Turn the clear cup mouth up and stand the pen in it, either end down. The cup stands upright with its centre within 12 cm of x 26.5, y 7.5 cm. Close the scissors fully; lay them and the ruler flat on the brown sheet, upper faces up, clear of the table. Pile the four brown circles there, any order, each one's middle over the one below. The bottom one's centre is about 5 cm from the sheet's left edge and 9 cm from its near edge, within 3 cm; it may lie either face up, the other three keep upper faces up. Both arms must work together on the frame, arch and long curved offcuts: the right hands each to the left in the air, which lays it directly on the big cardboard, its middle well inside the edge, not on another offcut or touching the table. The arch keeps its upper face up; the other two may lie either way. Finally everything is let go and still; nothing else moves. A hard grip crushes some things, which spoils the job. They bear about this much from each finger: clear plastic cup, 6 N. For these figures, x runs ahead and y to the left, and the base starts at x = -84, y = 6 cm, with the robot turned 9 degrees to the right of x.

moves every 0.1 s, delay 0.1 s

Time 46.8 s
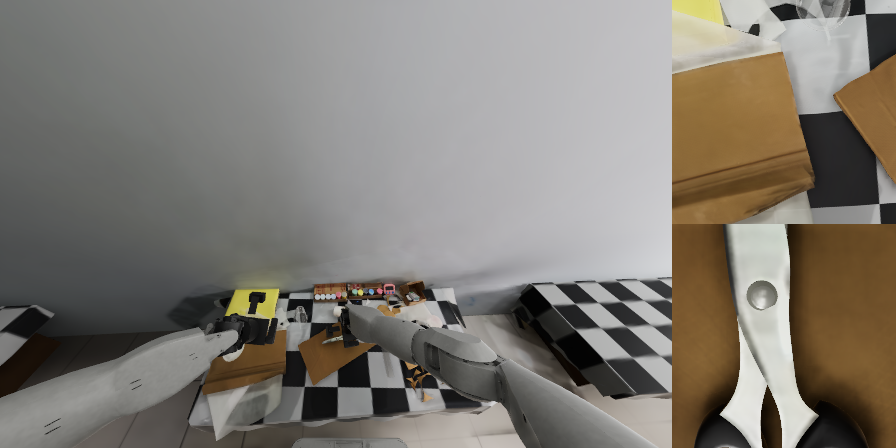C540 R514753339500600501484499599088e575633276 L439666315502590543600501492089e360584224 E500540

hold
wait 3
R499487500500500502500
R499476500500500504500
R507467504499501507500
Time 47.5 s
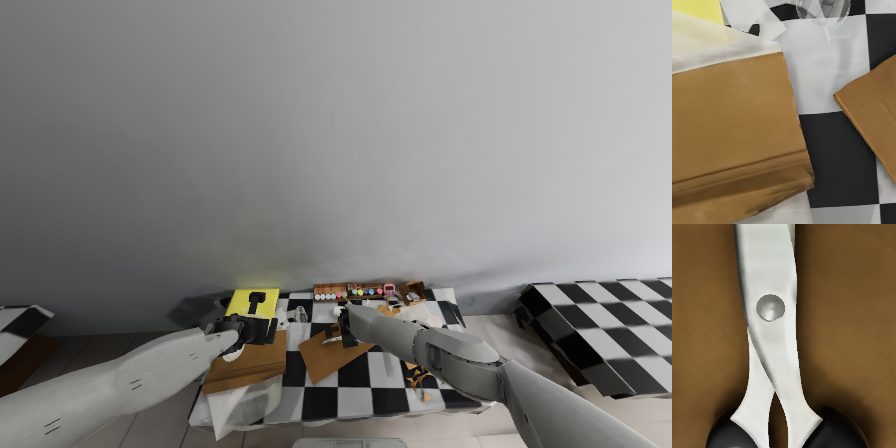C540 R511749336497600500484499599088e580632276 L439666315502590543600501492089e360584224 E500540

R517464506499503508500
R526471513501510508500
R530482515502516507500
R530492511502517507500
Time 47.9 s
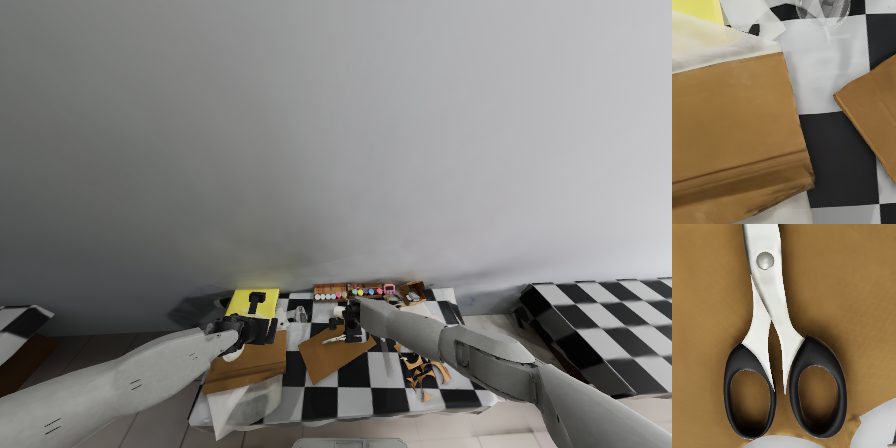C540 R518736343485599503497496600088e594631274 L439666315502590543600501492089e360584224 E500540

R529498502500516507500
R529501499499516507500
R530499504500517507500
R531495509501517505500
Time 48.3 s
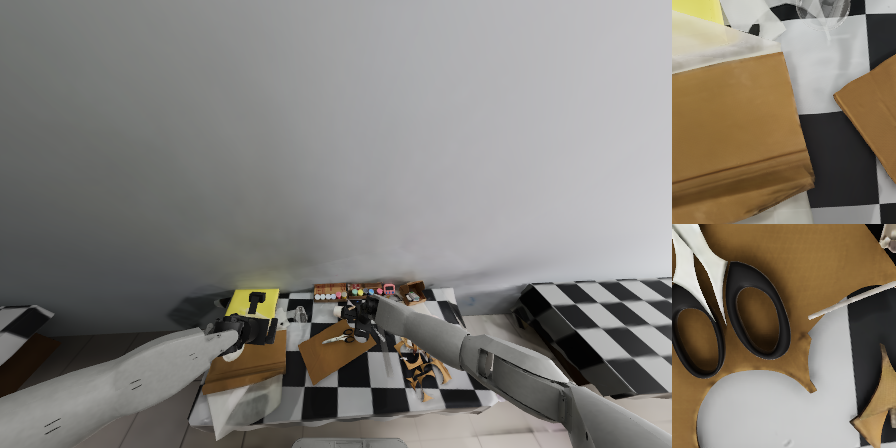C540 R528735345475597508521497598088e603632267 L439666315502590543600501492089e360584224 E500540

R532495509501518503500
R530495508501518502500e512507478
R529497506500518502500e509508478
R528498504500518502500
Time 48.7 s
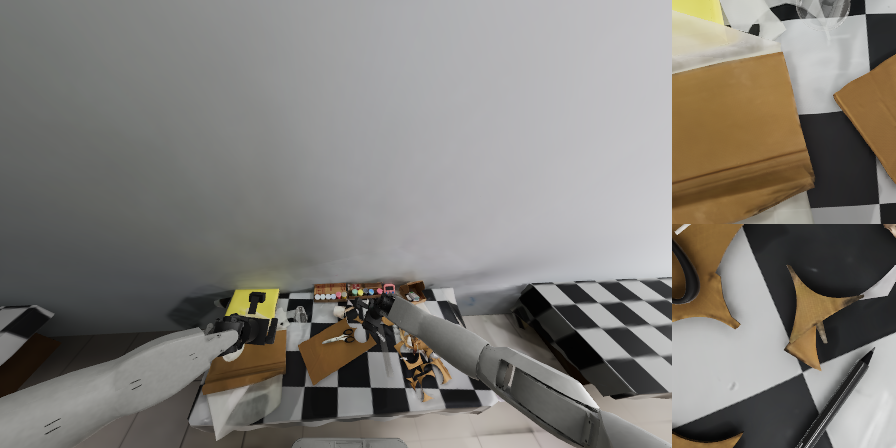C540 R540731352474595518546496589088e608634260 L439666315502590543600501492089e360584224 E500540

R529497504500518502500
R529497505499517501500
R529496507498517500500
R528495508497518499500
